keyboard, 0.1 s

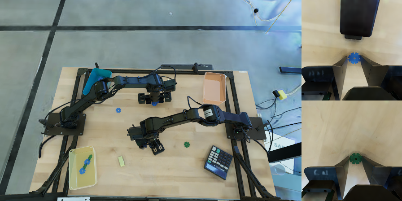R 9 1013 230, 0 100 0, -42 0 91, 32. L 23 1015 450, -1 100 0, 100 1 9, 31. Camera 1027, 0 91 42, 100 0 0

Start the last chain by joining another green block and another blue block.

R> d3 r3 i1 q1 j3 x5 L> x5
